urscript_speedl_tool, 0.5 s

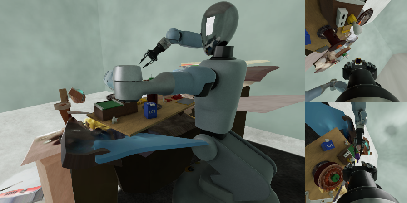R -79 103 1192, -75 65 -15, -66 -75 5, 32. L -126 143 1157, 26 0 97, -79 -57 21, 34. Camera 1052, 0 29 96, 100 1 0

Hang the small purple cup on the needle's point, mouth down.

speedl(in_tool([0.000, -0.001, 0.044, 0.00, 0.02, 0.00]), a=5) # right
rq_move(176) # right
speedl(in_tool([0.000, 0.000, 0.000, 0.00, 0.00, 0.00]), a=5) # left
rq_move(255) # left
